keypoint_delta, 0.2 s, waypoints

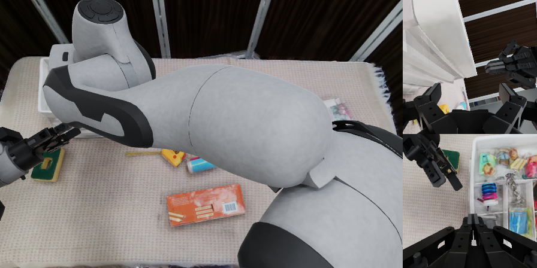R -261 648 334, -34 94 -3, -8 0 100, 1. L -331 703 286, 82 0 58, 14 -97 -21, 85. Camera 869, 3 93 36, 100 -3 0

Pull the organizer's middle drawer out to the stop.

R500500500500500505501500496 L501524497501501499501501499
